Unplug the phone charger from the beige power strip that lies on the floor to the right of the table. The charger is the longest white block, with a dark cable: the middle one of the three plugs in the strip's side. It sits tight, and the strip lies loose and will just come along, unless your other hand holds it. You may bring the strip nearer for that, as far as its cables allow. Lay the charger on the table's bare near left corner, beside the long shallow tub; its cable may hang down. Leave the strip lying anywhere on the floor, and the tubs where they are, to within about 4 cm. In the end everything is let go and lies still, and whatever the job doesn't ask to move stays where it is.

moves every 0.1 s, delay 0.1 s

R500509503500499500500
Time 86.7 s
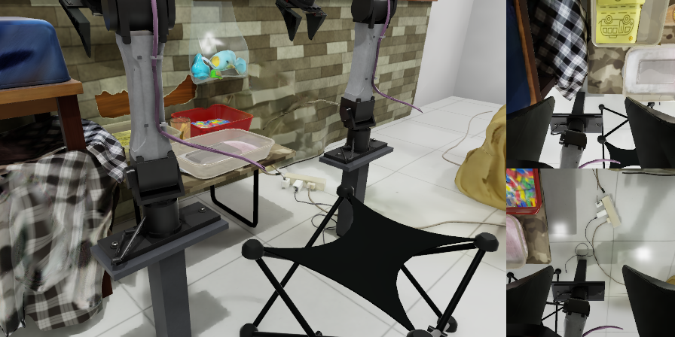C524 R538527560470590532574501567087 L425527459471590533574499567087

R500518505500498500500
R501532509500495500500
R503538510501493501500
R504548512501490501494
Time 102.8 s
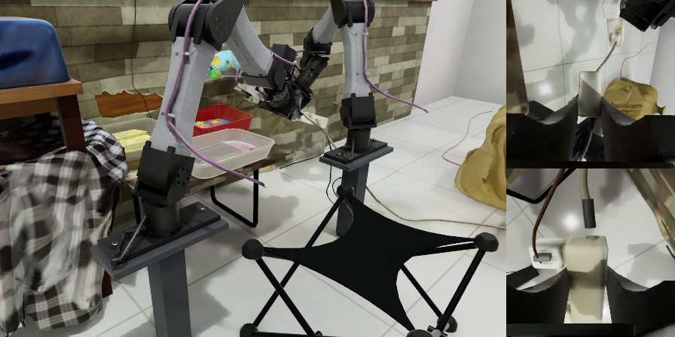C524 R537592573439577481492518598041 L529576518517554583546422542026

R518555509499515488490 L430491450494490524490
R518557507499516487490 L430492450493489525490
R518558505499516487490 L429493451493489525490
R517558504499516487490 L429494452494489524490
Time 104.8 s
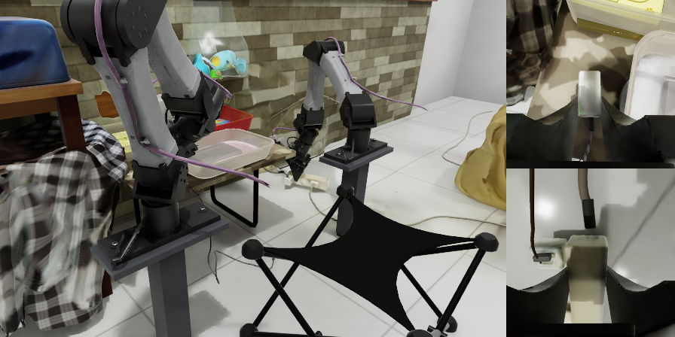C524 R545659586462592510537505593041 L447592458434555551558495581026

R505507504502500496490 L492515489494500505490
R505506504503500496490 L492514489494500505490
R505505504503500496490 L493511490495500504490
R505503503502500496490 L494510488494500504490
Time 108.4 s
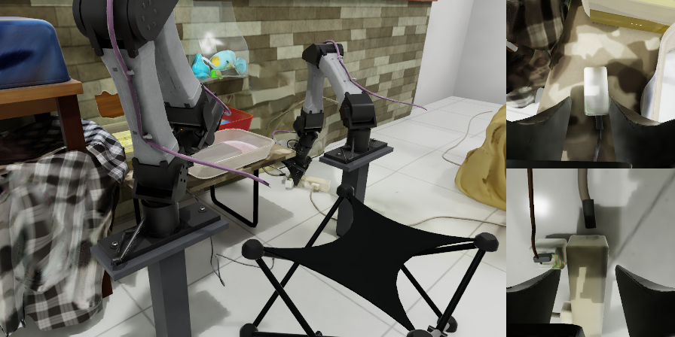C524 R546661587465593513538501592069 L444597455430553548558503582046

R500502499 L502494507503500499500
R500499501 L502491509503500499500
R499495503 L502487511503500499500
R498488507 L503481515503500499500
R497482510 L504474519504500499500
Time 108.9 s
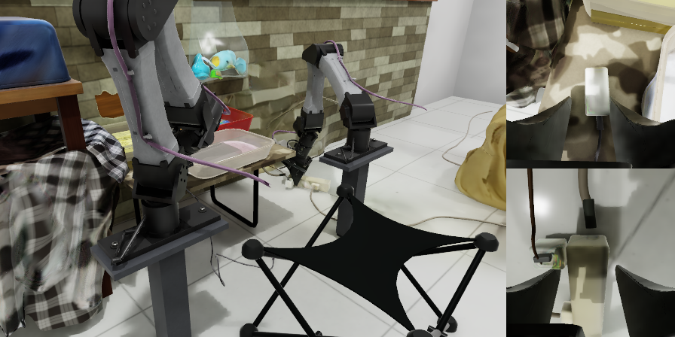C524 R547662586465593512538502592069 L443597455430554547557504582046

R496471515 L505465521506500499500
R494461521504500501500 L505458520508500499500
R495450521506500502500 L504455516508500499500
R497446515507500502500 L505453513508500499500
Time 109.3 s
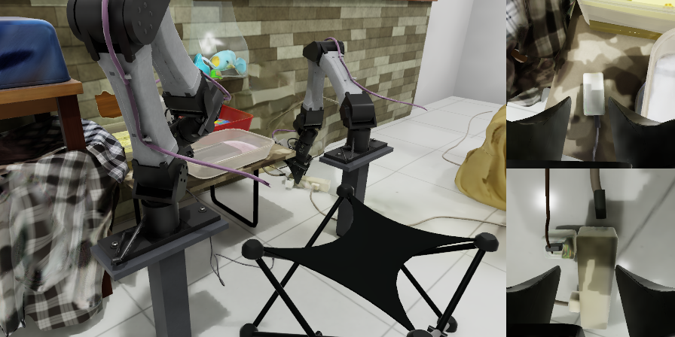C524 R547658585466594508538506592069 L444591456430555545558507581046

R502448499505500501500 L506454508508500499500
R506453487 L507454505509500499500
R508461485 L508459504511500498500
R507467488 L508463506512499498500
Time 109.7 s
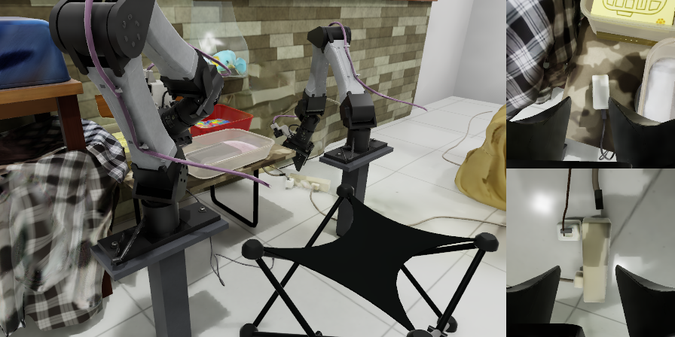C524 R547644583466593511538503593069 L444582453430556544558509581046

R504476496 L506470509511498499500
R502483500 L505476512511498499500
R501487504 L503479512510498500500
R501488503 L502481511509498500500
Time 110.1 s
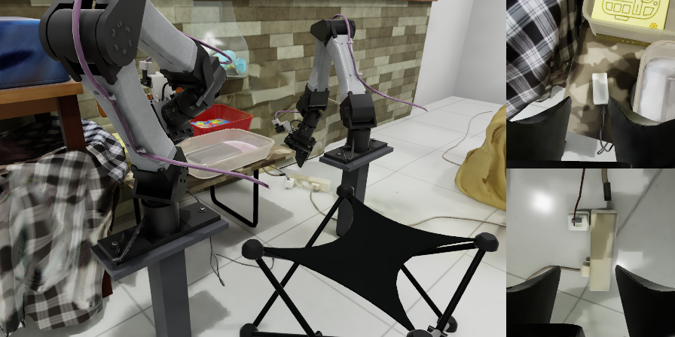C524 R548640580465593511537503593069 L445578452431556545558507581046

R501488504 L502481511509499500500
R501488504 L502481511509499500500
R501490505 L502484509507499501500
R501494503 L501489506505499501500
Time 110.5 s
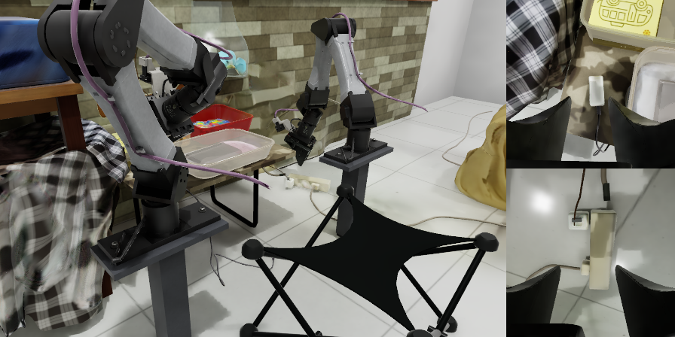C524 R548638580465593512537502593069 L446575454430554547558503581046

R502498500 L500495503
R502500499
hold
hold
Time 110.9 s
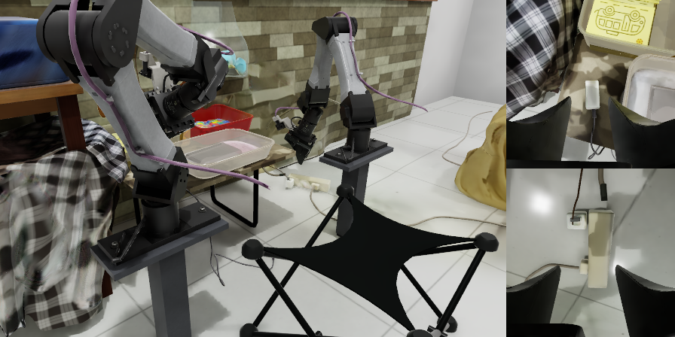C524 R548637581465593512537502593069 L446573455429552549557501582046

hold
hold
hold
hold
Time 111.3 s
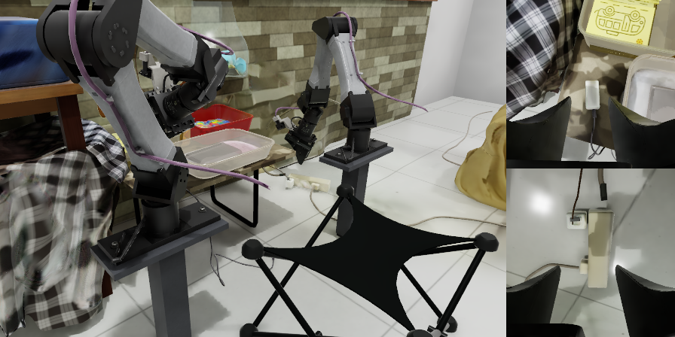C524 R548637581465593512537502593069 L446573455429551549557501582046

hold
hold
hold
hold
